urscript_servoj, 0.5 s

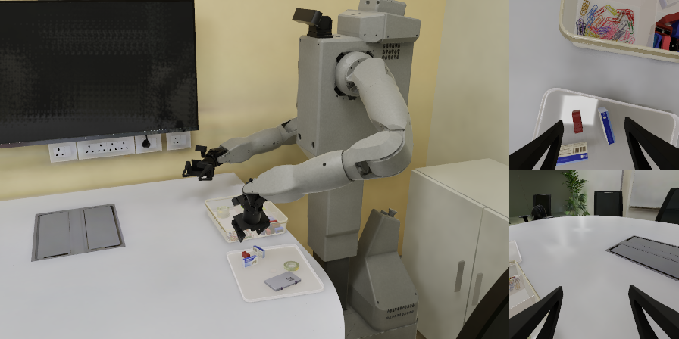R joints 12 -34 7 99 -29 3 34, 536 -222 146, 71 70 -9, 70 -71 -1, 74. L joints 52 65 -85 -104 27 32 45, 449 223 79, -5 -41 -91, -98 -14 12, 68. Camera 973 1693 888, -33 -88 -34, -94 35 0
servoj([0.2053, -0.5881, 0.1188, 1.7354, -0.4988, 0.0526, 0.5905]) # right
rq_move(46) # right
servoj([0.9143, 1.1414, -1.4897, -1.8207, 0.4788, 0.5574, 0.7910]) # left
rq_move(61) # left

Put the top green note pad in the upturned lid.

servoj([0.2004, -0.5885, 0.1194, 1.7353, -0.4996, 0.0534, 0.5936]) # right
rq_move(45) # right
servoj([0.8545, 1.0587, -1.4483, -1.9208, 0.4579, 0.6753, 0.7261]) # left
rq_move(42) # left
